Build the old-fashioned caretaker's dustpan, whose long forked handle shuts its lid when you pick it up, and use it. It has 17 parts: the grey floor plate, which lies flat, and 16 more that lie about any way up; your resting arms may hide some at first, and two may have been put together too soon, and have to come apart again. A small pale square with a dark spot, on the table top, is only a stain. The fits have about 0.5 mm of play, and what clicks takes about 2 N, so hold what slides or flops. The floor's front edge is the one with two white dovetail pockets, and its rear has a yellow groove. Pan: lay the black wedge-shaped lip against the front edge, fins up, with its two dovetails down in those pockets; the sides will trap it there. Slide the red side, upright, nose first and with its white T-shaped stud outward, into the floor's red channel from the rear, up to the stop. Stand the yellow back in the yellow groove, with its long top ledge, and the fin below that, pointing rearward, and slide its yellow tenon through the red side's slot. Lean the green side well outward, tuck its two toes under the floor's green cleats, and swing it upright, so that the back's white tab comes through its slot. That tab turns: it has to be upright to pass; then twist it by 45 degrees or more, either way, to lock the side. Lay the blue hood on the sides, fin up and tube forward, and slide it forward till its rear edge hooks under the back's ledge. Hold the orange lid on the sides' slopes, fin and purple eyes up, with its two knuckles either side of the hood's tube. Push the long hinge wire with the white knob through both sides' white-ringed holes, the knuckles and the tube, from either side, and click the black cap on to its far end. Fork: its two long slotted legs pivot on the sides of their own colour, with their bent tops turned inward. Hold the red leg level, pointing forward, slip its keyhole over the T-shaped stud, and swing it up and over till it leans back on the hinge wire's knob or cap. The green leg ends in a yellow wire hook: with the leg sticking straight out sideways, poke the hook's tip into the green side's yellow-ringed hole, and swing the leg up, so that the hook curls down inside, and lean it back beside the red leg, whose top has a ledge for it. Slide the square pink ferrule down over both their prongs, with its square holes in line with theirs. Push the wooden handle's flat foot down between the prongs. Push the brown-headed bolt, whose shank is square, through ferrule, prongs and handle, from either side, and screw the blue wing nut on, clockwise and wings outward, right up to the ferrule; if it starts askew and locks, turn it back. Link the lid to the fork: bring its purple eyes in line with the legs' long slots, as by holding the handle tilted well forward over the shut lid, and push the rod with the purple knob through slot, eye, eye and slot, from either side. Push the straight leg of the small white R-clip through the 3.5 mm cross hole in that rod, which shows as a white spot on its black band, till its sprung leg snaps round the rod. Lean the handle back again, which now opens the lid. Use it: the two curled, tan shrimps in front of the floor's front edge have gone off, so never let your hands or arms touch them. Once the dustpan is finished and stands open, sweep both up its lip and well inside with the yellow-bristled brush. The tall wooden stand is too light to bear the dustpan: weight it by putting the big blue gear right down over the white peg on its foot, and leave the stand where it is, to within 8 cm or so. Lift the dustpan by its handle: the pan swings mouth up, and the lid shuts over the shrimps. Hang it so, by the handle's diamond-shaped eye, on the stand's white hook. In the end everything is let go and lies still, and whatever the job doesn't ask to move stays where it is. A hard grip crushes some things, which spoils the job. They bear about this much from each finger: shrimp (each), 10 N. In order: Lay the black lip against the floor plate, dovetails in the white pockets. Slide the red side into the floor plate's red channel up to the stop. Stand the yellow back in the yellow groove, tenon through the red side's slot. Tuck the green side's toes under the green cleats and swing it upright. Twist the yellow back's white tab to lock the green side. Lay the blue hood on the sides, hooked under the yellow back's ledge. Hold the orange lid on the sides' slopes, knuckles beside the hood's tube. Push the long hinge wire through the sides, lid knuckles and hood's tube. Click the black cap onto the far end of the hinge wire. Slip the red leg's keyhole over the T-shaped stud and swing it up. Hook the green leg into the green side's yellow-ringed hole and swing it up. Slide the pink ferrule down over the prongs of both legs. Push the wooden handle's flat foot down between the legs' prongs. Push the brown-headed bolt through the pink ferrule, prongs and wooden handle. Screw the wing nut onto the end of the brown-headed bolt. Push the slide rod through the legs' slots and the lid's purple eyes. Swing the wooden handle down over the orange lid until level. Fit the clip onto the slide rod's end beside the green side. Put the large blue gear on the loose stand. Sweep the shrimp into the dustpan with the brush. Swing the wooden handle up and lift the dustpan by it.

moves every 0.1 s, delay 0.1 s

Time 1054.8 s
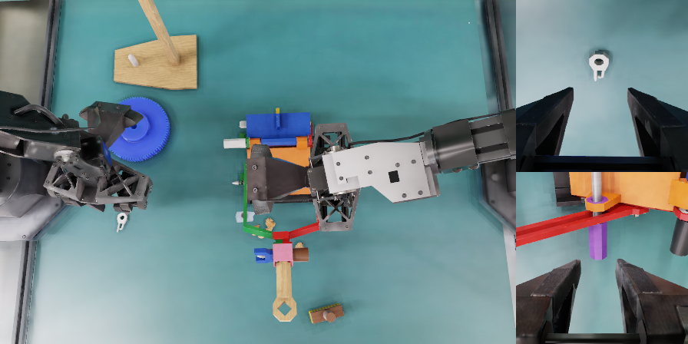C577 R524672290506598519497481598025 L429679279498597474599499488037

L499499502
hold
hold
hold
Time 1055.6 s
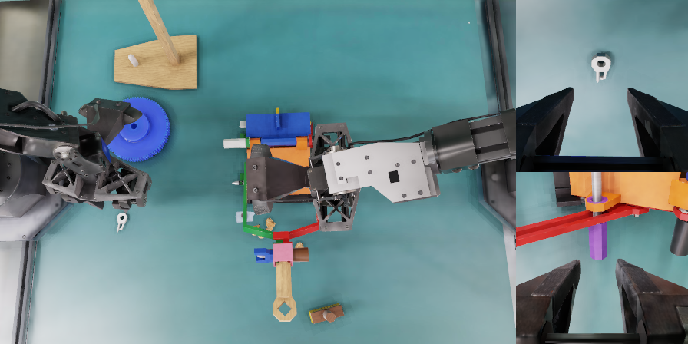C577 R524672290506598519497481598025 L429679279498597474599499487037

L499515495
L497515494
L494515493
L494515494499501501500
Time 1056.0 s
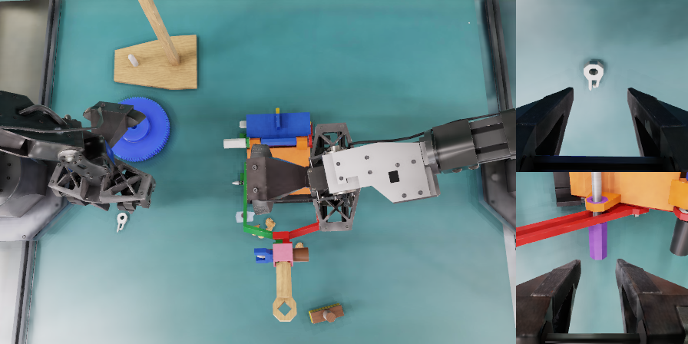C577 R524672290506598519497481598025 L431682279499597475599497488037

L494514494
L493513495
L493512495
L493511495
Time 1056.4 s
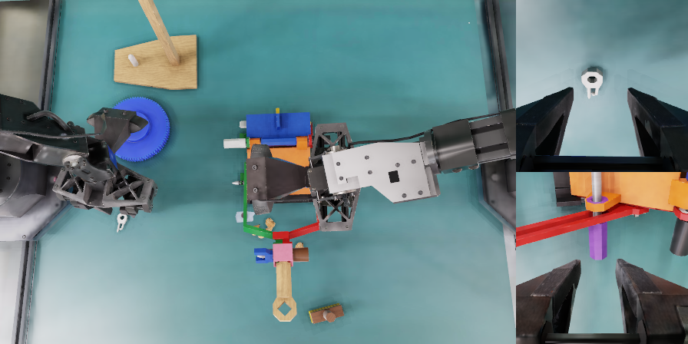C577 R524672290506598519497481598025 L430686278500597474599497488037

L493511495
L493512496
L493511496
L492508496
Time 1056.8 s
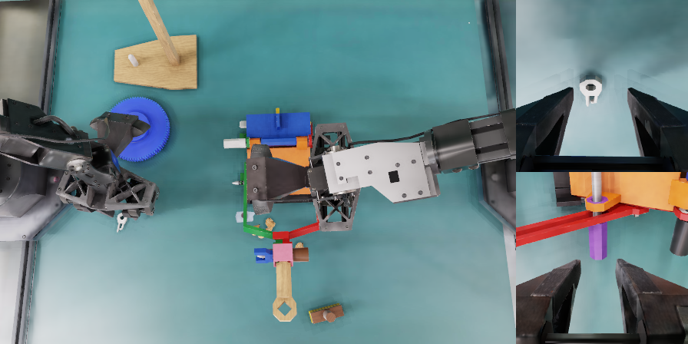C577 R524672290506598519497481598025 L431689277500597474599497488037

L492505497
L492504497
L493504498
L493504498
L493503498
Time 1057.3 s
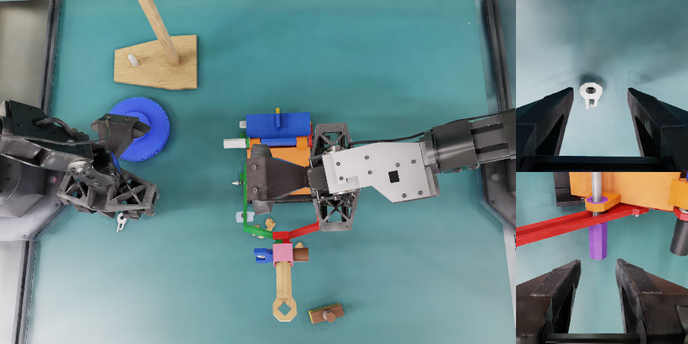C577 R524672290506598519497481598025 L430689277500597474599497487037

L494502498
L496502498
L498501499
hold
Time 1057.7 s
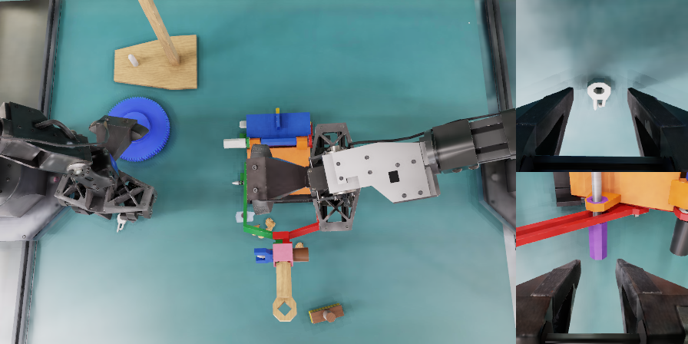C577 R524672290506598519497481598025 L429690276498597474599498487037

hold
hold
L501500500500500500463
L501500500500500500463
L500500500500500500477
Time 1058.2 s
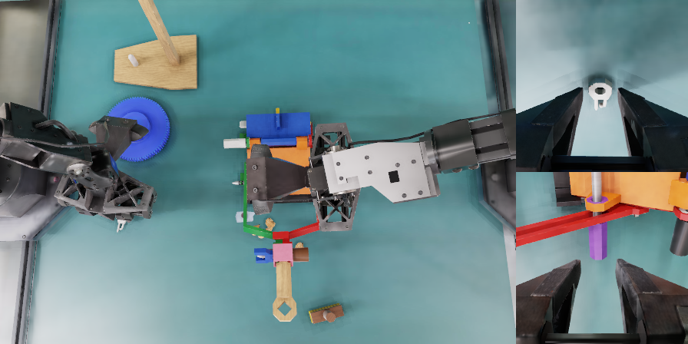C577 R524672290506598519497481598025 L429690276498597474599498487019

L500500500500500500486
L501500500500500500486
L501500500500500500486
L500491500
L500483500
L503476500
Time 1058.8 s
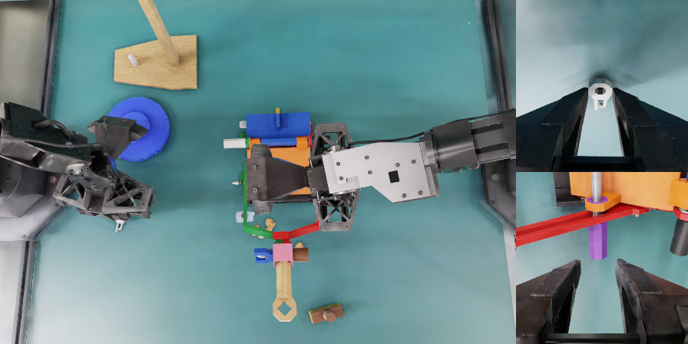C577 R524672290506598519497481598025 L428689276497596474599499487016

L505473500
L505481500
L504489501
L504495501
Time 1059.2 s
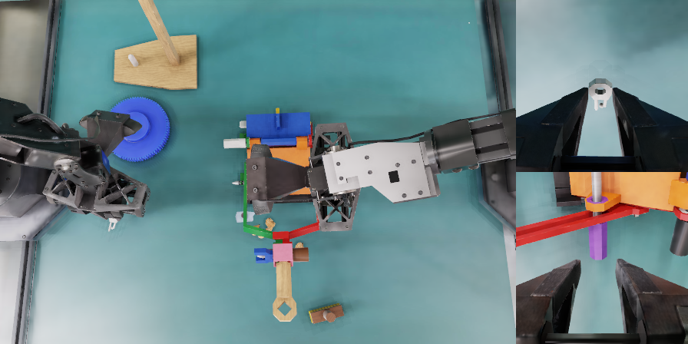C577 R524672290506598519497481598025 L428682276497596474599500486016

L505496501
L505496501
L505497501
L504497500
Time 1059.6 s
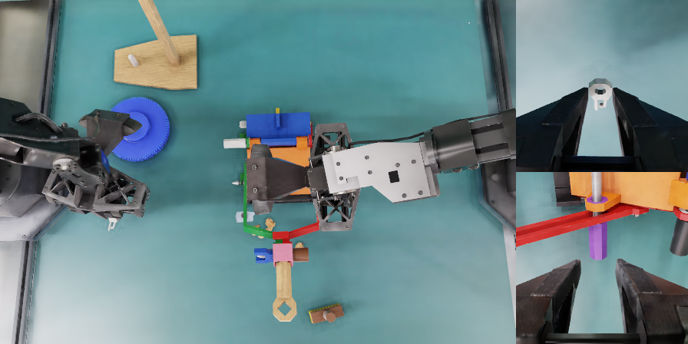C577 R524672290506598519497481598025 L428682276497596474599499486016

L503498500
hold
hold
hold
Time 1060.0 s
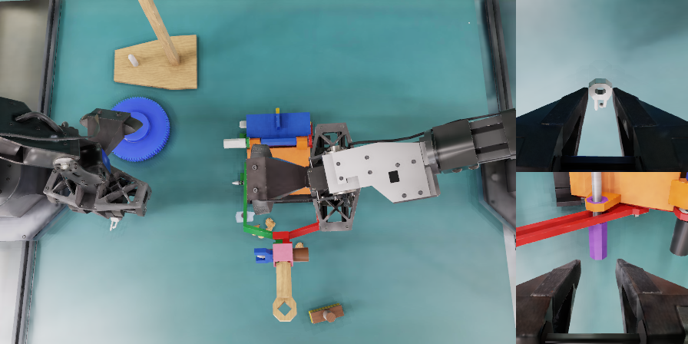C577 R524672290506598519497481598025 L429681276498596474599498487016

hold
R503499500497507501540 L510501503502503493490
R507498501495514500540 L520502505503507487490
R510496502493519500531 L527502506505510483490
R511496504493521500512 L529502506506510482490
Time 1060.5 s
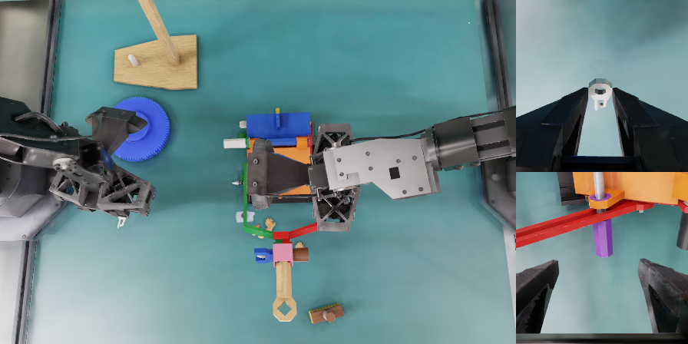C577 R525672289507599513509486599066 L434681278508597477597487481016

R510496503492522500500 L530501506507511482490
R509497502492522500500 L530501506507512482490
R507497502492522499500 L530499506508512482490
R505496502492521499500 L530499507509511483500
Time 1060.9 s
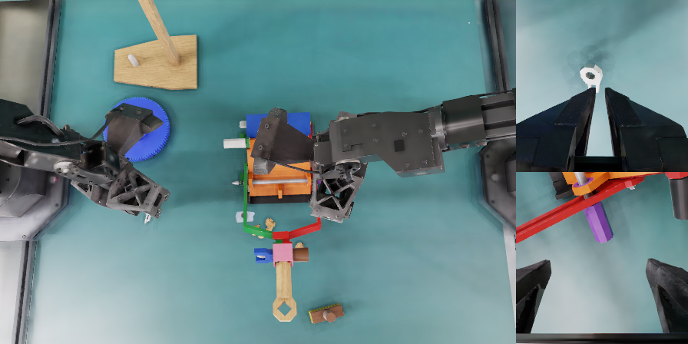C577 R527670289508600503532494595070 L444681280525595482590470468002

R503497501492522499500 L529498507509511483500
R501496500492522499500 L529496506510511483500
R500500500500500500500 L500500500500500500500
R500500500500500500500 L500500500500500500500
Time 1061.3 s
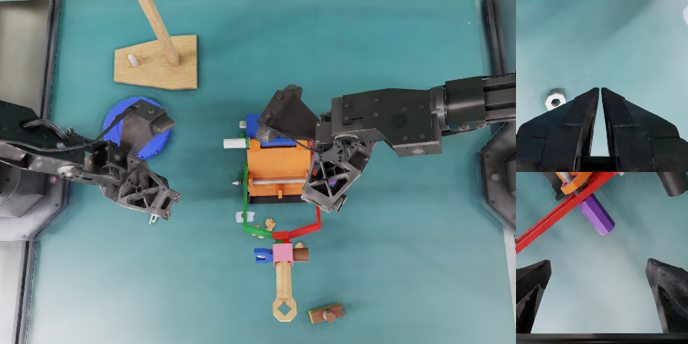C577 R528670289509599493553501585070 L453681282540591487579458455000

hold
L505499502502501497500
L502500501
hold
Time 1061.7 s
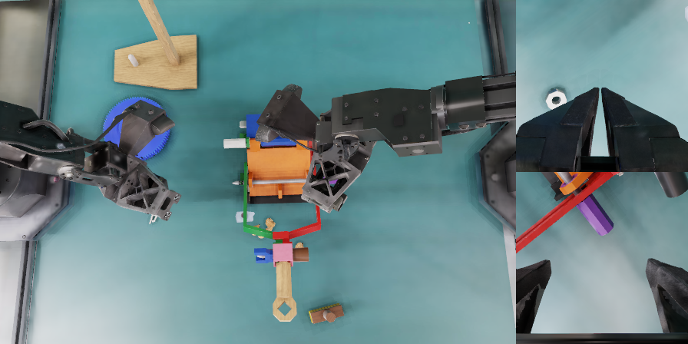C577 R528670289509599493552501585070 L452681282540591487580459456000

hold
hold
hold
hold
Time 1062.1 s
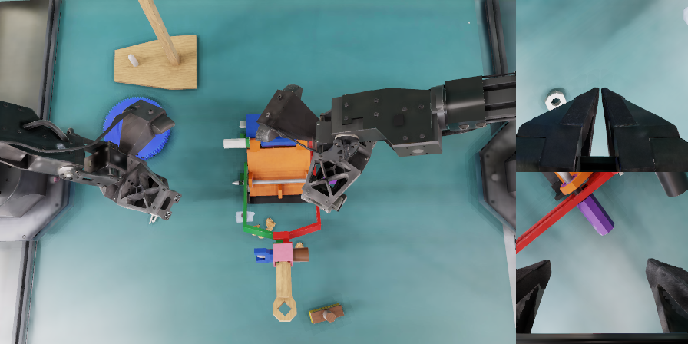C577 R528670289509599493553501585070 L453681282540591487579459456000

hold
L499500500500500500537
L499501500500500500537
L500500500500501500527
L499500500500501500507
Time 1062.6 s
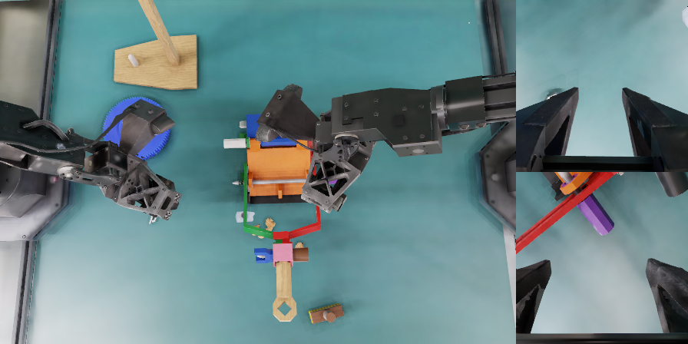C577 R528670289509599493553501585070 L453681282541590488579458456033

hold
hold
hold
hold
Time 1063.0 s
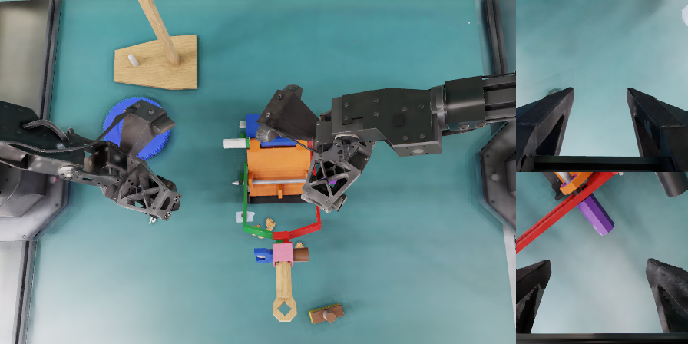C577 R528670289509599493553501585070 L453681282541590487579458455037

hold
hold
hold
L497502500497497507500
L494503500495495514500
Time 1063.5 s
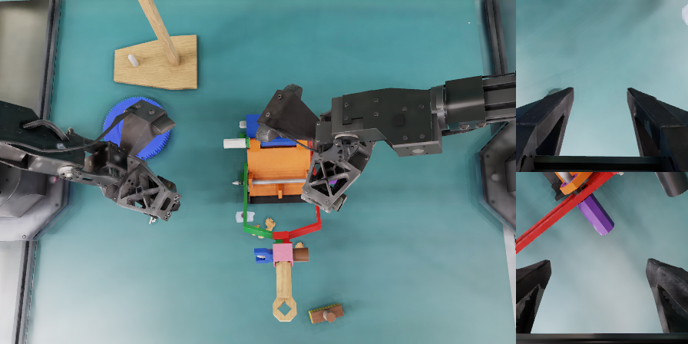C577 R528670289509599493553501585070 L452681282540591487579459455037

L493502502494492518500
L492501503494492519500
L492499503494492519500
L493497503495492518500
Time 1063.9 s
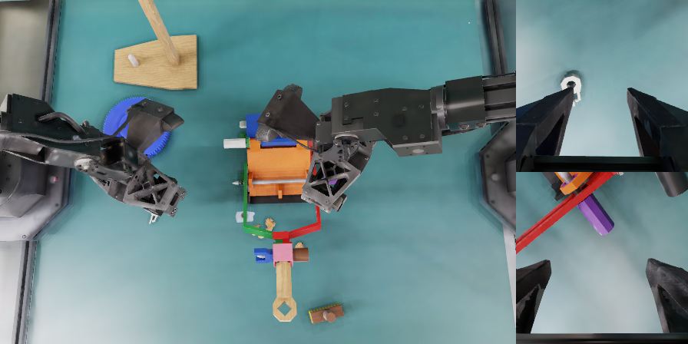C577 R528670289509599493553501585070 L448681282518597482590476465037

L495497503496494514500
L494495504497494515500
L493494504496493517500
L495495503497494513500
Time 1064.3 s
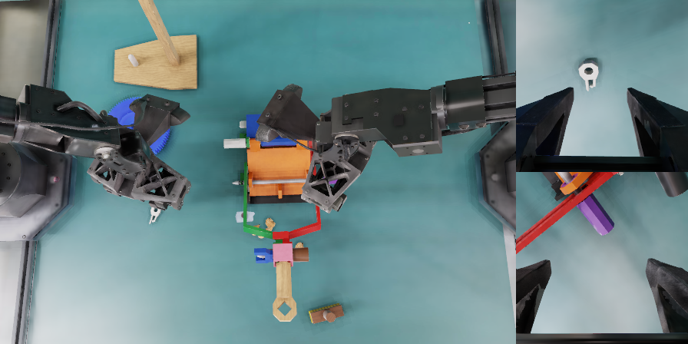C577 R528670289509599493553501585070 L446680282503598478595490471037

L499497502499496506500
L501499501
L502499502
L502499501
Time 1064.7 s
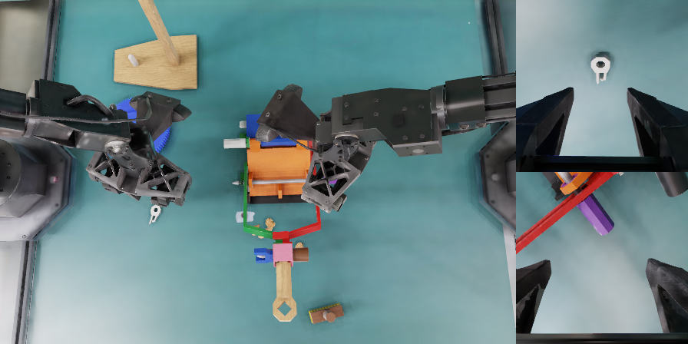C577 R528670289509599493553501585070 L445679283496597476596497474037

L502499501
hold
hold
hold
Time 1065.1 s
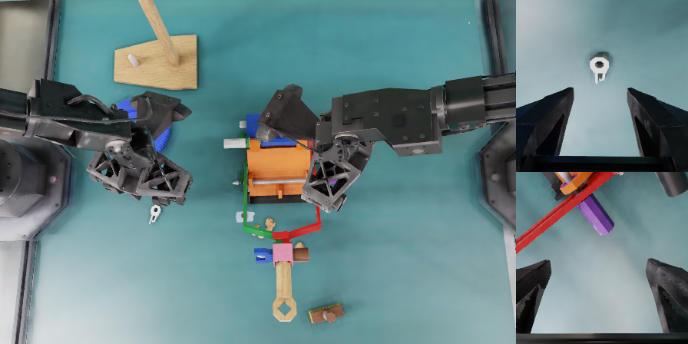C577 R528670289509599493553501585070 L445679283496597477597498474037

hold
L501506499
L500513497
L498518495
L495519494499500501500
